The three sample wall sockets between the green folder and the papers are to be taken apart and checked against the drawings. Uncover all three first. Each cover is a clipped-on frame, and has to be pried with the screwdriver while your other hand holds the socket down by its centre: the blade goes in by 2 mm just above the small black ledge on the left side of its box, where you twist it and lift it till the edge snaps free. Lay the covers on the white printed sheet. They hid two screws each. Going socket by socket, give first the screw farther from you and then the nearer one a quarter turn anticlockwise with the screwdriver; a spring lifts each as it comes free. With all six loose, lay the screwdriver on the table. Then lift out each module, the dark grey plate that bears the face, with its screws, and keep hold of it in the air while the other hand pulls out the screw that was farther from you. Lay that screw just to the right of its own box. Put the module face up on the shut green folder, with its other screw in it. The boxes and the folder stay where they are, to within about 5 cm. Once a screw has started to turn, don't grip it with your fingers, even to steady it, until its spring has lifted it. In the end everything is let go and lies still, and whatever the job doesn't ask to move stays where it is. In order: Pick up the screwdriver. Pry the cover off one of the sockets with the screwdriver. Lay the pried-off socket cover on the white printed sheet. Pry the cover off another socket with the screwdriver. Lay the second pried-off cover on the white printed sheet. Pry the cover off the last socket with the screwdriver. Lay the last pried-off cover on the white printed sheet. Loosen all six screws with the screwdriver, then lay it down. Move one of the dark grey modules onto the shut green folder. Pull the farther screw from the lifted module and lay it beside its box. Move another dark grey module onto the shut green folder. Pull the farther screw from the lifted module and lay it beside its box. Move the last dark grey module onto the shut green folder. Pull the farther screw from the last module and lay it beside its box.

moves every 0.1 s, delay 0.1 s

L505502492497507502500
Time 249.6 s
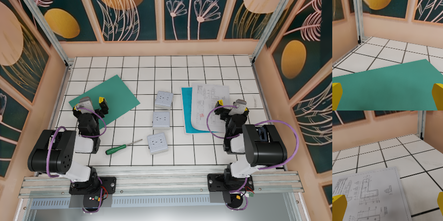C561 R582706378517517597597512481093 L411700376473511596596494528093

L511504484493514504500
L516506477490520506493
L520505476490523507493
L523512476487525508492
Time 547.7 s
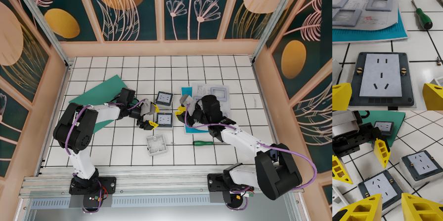C561 R514696360424545547553502585020 L492715360590544495495498400074

L507495509506499498500
L506495508505499498500
L504495506504499498500
L502496505503500499500
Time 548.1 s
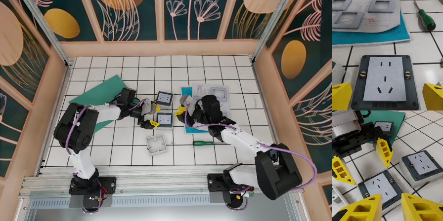C561 R514696360424545547553502585020 L493715361590543497496501400074

L501498503
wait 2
L501498501
L501498501
L501498501
L501498501
L501498501
hold
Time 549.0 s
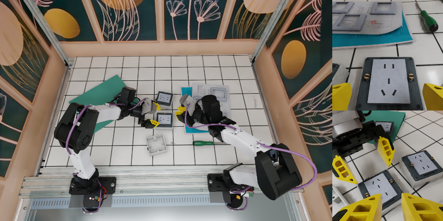C561 R514696360424545547553502585020 L494714362590543498496503400074

hold
hold
hold
L501506498498500501500
L502512496496501501500
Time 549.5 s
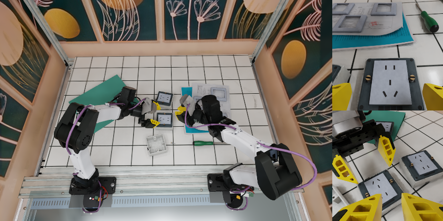C561 R514696360424545547553502585020 L494714362590543498496504400074

L502516497495501502500
L501517498495500502500
L500513499496500501500
L500511500497500501500
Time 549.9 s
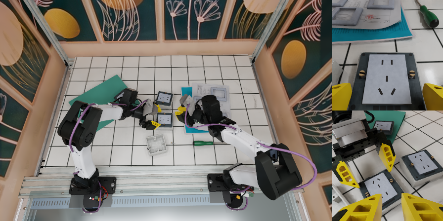C561 R514697360424545546553502585020 L495719362589545495495499400074

L500508500
L500506500498500501500
L497510498496499503500
L495514496495498504500
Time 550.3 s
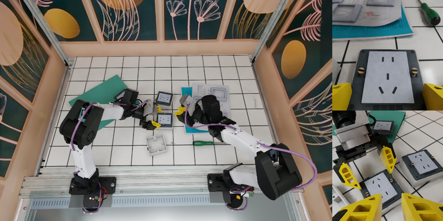C561 R514697360424545546553502585020 L495720362589545495495499400074

L495514495495498504500
L495514495495498504500
L495514495495498504484
L495514495495498504483
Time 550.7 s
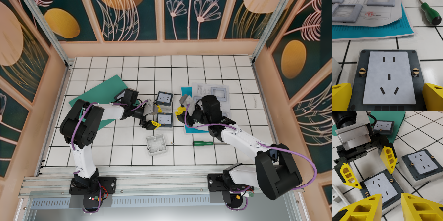C561 R514697360424545546553502585020 L495720362589545495495499400071

L495514495494498504490
L495514494494498504500
L495513494494498504500
L495513494495498503500
L495512495495498503488
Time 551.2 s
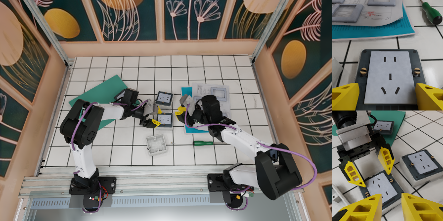C561 R514697360424545546553502585020 L495720363589545495495500400058

L495512495495498503488
L495512495495498504492
L495512495495498504495
L495512495495498504495
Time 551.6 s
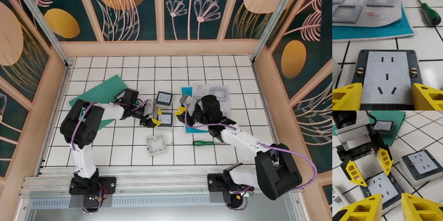C561 R514697360424545546553502585020 L495720362589544495494499400051

L495512495495498504495
L497504496497499502505
L499497497499500500500
L499492497501500499500
L498487498502499499500
L498480497504499498500
L498473497506499497500
R495500503 L499467498503499498500
R492501505 L500463499501500499500
R489502507 L502460500499501498500
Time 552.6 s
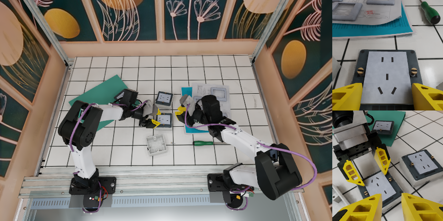C561 R514697360424545546553502585020 L494720361588546496496498400051

R489502507500501500500 L503459503501501497500
R488500506 L504459503503502496500
R487497506 L504457503505502494500
R486496507503500502500 L505455504507502493500
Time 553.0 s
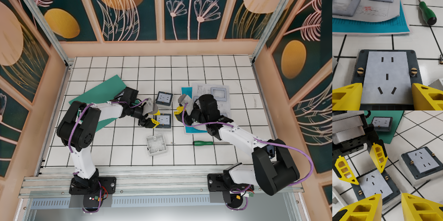C561 R513699361425548546554503584020 L493718360586550493497491400051

R485496508503500502500 L505454505508502493500
R485496507503500502500 L506453506508502493500
R488494507503500503500 L506456506509502492500
R491494505503500503500 L506459505509502492500
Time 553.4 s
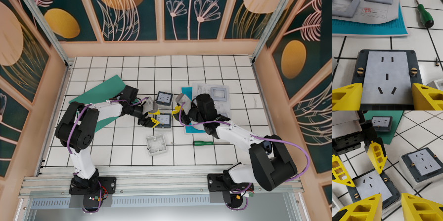C561 R511700362426549546554503584020 L493716360586550492497490401051

R492493504503500503500 L505461505509502492500
R492494503503500502500 L505462504509502492500
R492494503503499502500 L506462505509502492500
R492494502503499502500 L506462505509502492500
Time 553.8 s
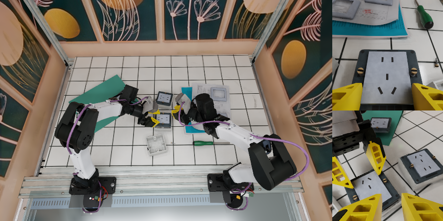C561 R510699363426548547555502583020 L493715360586550493497490401050

R494495502502499502500 L505465504508502493500
R496496501 L505473503506502494500
R498498501 L503485501503502495500
L502495499
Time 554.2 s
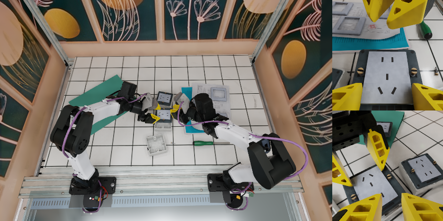C561 R509698364425546548554502584020 L494707362588546495496498400050

hold
hold
L500502501
L500502502
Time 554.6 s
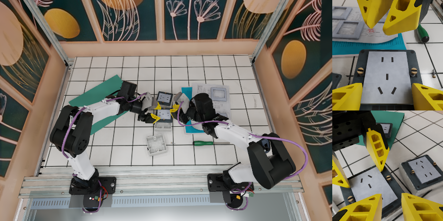C561 R509698364425545548554501584020 L495705361589545494495497400050

L500502502
L500503501
L500503500
L500503500
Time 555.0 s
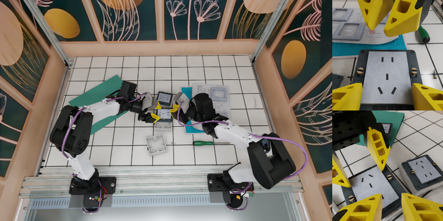C561 R509698364425545548554501584020 L495705362590544495495499400050

L499503500
L499504499
L499504499
L499504499
L499503499
L500503499
L500503499
R494504504500500501500 L499503499
R487508508500500502500 L499503499
R482509512501499503500 L499503499
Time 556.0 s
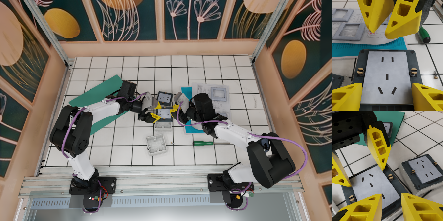C561 R508699364425546547554502584020 L495705362590544495495499400050

R482504513502500504500 L500503499
R485497513504501505500 L499503499
R487493512505501505500 L500503499
R490495511504501504500 L499503499
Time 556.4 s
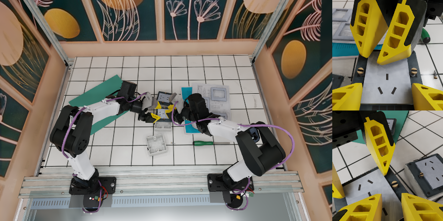C561 R502704366423546545553504585020 L495705362590544495495499400050

R491496510503501503500 L500502499
R493496509503501503500
R493497508503501503500
R493498507502501502500
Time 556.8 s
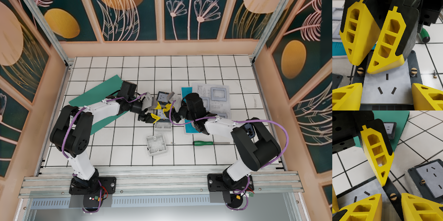C561 R500705368423544545553504585020 L495706361589544495495498400050

R493498507
R495498505
R498498504
R500497503
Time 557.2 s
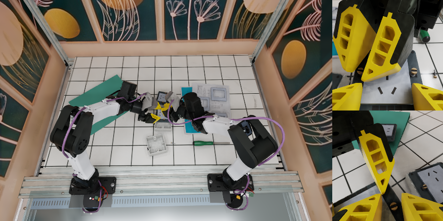C561 R498705369422544546552505585020 L495706361589544494495498400050

R500497503
R500497503
R500498503
R500499502
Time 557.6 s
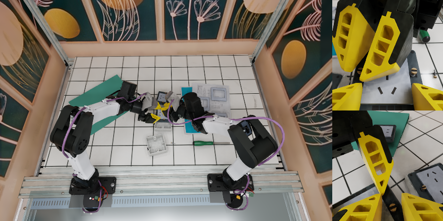C561 R498705370423543546553504585020 L495706361589544494495498400050

hold
hold
hold
hold
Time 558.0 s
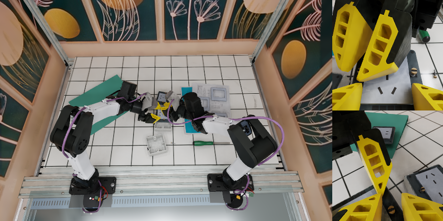C561 R498704370422542547553504585020 L495706361589544494495498400050

hold
R501501500500500500495
R501501500500500500495
R501501500500500500494
R501501500500500500494
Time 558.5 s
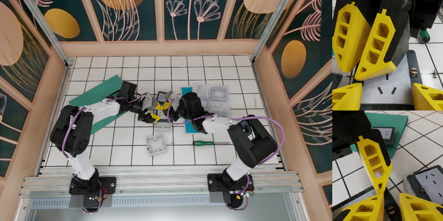C561 R498704370422542547553504585015 L495706361589544494495498400050

R501501499500500500495
R501501499500500500495
R501501499500500500495
R501502499500500500495
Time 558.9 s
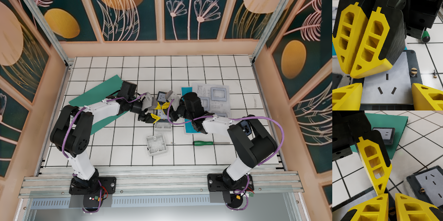C561 R498704370422542547553503585004 L495706361589544494495498400050

R501502499
R501502499
R501503499
R501503498
R501503498
R501503499
R501499499
R501495499
R501491498
R501488498
R501481498
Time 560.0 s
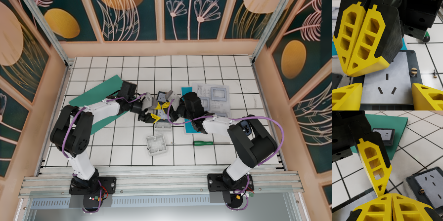C561 R498704370422542547553503585000 L495706361589544494495498400050

R501472499
R501471500
R499473501
R499481500
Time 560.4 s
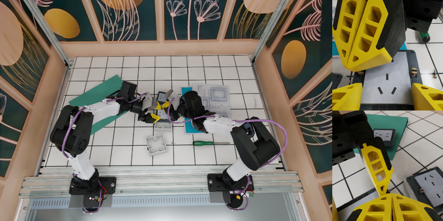C561 R498701370422542547553504585000 L495706361589544494495498400050

R499485500
R499484501
R499483501
R499484501
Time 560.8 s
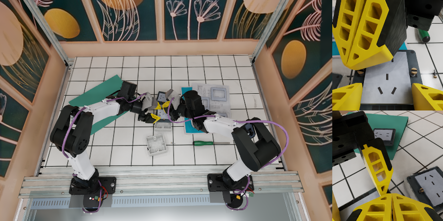C561 R498701370423543546553504585000 L495706361589544494495498400050

R499488500
R500496500
hold
R501502500
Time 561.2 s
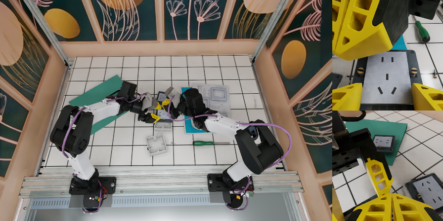C561 R498697370422542547553503585000 L495706361589544494495498400050

hold
hold
hold
R500500501500500500520
R500500500500500500520
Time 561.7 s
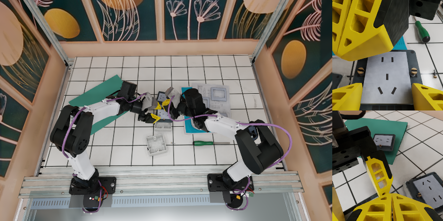C561 R498697370422542547553504585003 L495706361589544494495498400050

R500500501500500500515
hold
hold
hold
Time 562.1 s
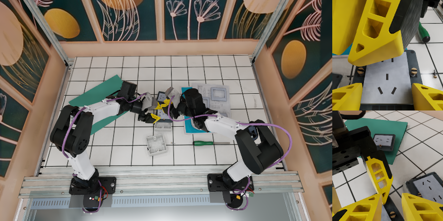C561 R498697370422542547553504585020 L495706362589544495495498400050

R508501495500500499500
R514502491500501498500
R519504488
R517508487499500497500
R516515486497500496500
R514518486497499495500
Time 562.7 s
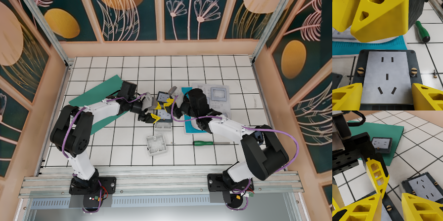C561 R502694369423540549555502584020 L495706362589544495495498400050

R515518485497499496500
R514516486497499496500
R513515487497499497500
R512514487497498497500
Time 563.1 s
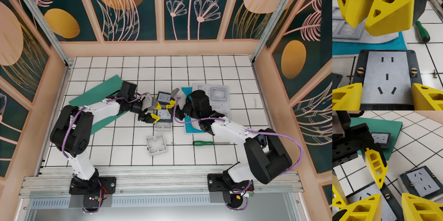C561 R505695367424542550556501583020 L495706362589544495495498400050

R512515486497498497500
R510515486497498497500
R507515487497498497500
R505514489497497498500
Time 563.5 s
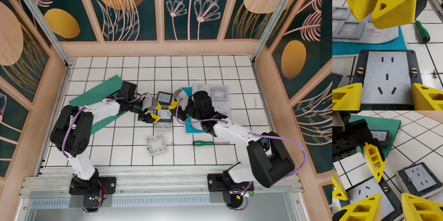C561 R507695366425543551556500583020 L495706362589544495495498400050

R504514490497498498500
R504514490497498498500
R503514490497498498500
R502511492498498498500
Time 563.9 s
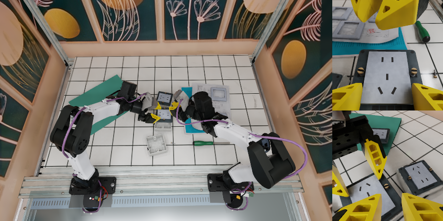C561 R508696365425544550556501583020 L495706362589544495495498400050

R501506495
R500502498
hold
hold
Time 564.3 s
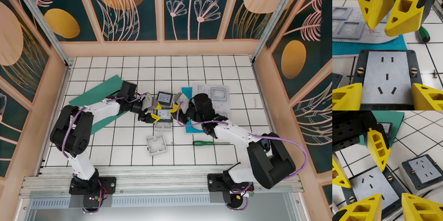C561 R508698364425546548554501584020 L495706362589544495495498400050

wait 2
R494504504500500502500
R487509508500499503500
R482512512500499504500
R480514514500500504500
R480507513501500505500
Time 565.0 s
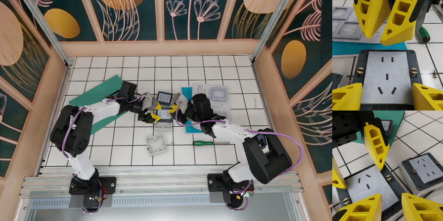C561 R507702365425547547554502584020 L495706362589544495495498400050

R480499512502500506500
R482496513503500506500
R482496513502500505500
R483497512502500504500
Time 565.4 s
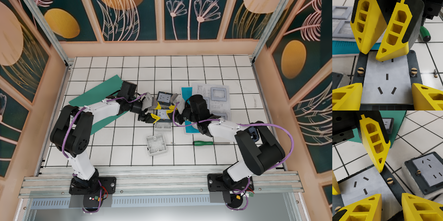C561 R504705367424545546554504584020 L495706362589545495495498400050

R483497511501500504500
R483499511501500503500
R484500511
R486499509 L501498499
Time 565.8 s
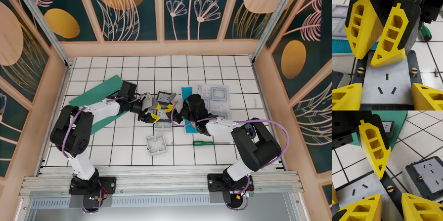C561 R502706368423544546553504585020 L495706362589546495496498400050

R489499508 L501498499
R490499507 L501498499
R491499507 L501498499
R491499507 L501498499
R491500507
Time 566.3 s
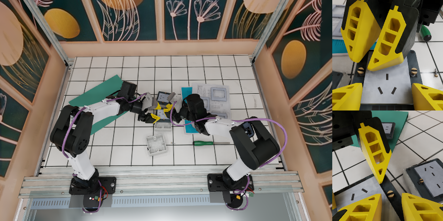C561 R501706369422543546553504585020 L495706362589545495496498400050

R493500506
R496500504
R499501502
hold
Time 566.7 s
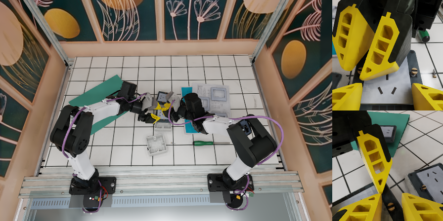C561 R498705370422542546552505585020 L495706361589545494495497400050

hold
hold
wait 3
R501501501500501500495
R501501501500501500495
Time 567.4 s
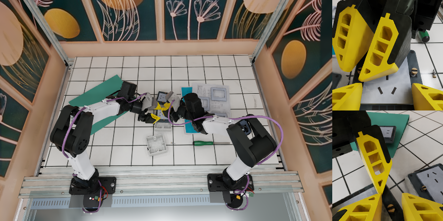C561 R498705370422542546553505585020 L495706361589545494495497400050

R501501500500501500494
R501501500500500500494
R501501499500500500495
R501501499500500500495
